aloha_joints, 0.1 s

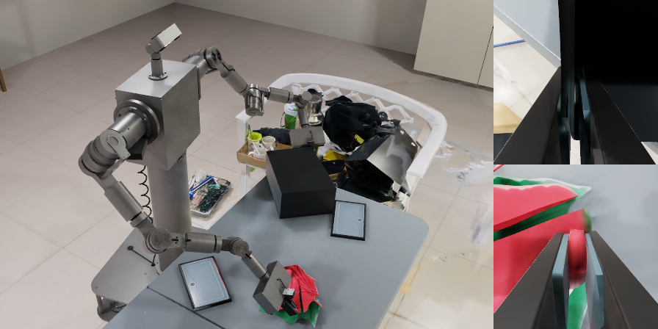R joints 138 -81 26 45 16 -42 -127, 623 -350 50, 64 -1 -77, -2 -100 -1, 8. L joints -115 -61 85 -43 -80 76 98, 465 510 69, 42 -68 -60, -85 -52 0, 4. Camera 878 -1468 1406, -29 77 -56, 94 35 0
[-2.010, -1.060, 1.481, -0.758, -1.388, 1.330, 1.718, 0.04, 2.400, -1.411, 0.445, 0.789, 0.281, -0.727, -2.214, 0.10]

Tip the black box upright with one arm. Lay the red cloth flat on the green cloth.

[-2.010, -1.060, 1.481, -0.758, -1.388, 1.330, 1.718, 0.00, 2.396, -1.422, 0.436, 0.748, 0.272, -0.698, -2.210, 0.55]
